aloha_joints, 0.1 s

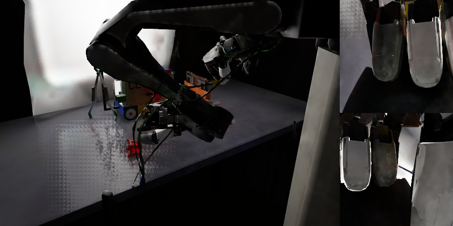R joints -26 -61 42 -86 -68 23, 431 -220 108, 15 10 -98, -98 17 -13, 14, tips 41 90 66, 42 50 71, 27 74 5, 41 73 -7, 56 69 -19. L joints 67 -83 38 129 93 15, 318 218 59, 32 59 -74, 83 -55 -7, 48, tips 33 -110 75, 36 -37 79, 19 -74 13, 33 -75 -2, 47 -74 -14. Camera -288 583 412, 73 -56 -38, -61 -79 0
[1.161, -1.453, 0.662, 2.256, 1.629, 0.260, 0.51, 0.033, -0.110, 0.075, 0.036, -0.037, 0.079, 0.019, -0.074, 0.013, 0.033, -0.075, -0.002, 0.047, -0.074, -0.014, -0.462, -1.061, 0.738, -1.496, -1.180, 0.403, 0.14, 0.041, 0.090, 0.066, 0.042, 0.050, 0.071, 0.027, 0.074, 0.005, 0.041, 0.073, -0.007, 0.056, 0.069, -0.019]

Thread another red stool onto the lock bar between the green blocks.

[1.188, -1.463, 0.674, 2.261, 1.634, 0.270, 0.57, 0.033, -0.109, 0.075, 0.036, -0.038, 0.079, 0.019, -0.074, 0.013, 0.033, -0.075, -0.003, 0.047, -0.074, -0.014, -0.462, -1.061, 0.738, -1.496, -1.180, 0.403, 0.00, 0.041, 0.091, 0.066, 0.042, 0.050, 0.071, 0.027, 0.074, 0.005, 0.041, 0.073, -0.007, 0.056, 0.069, -0.019]
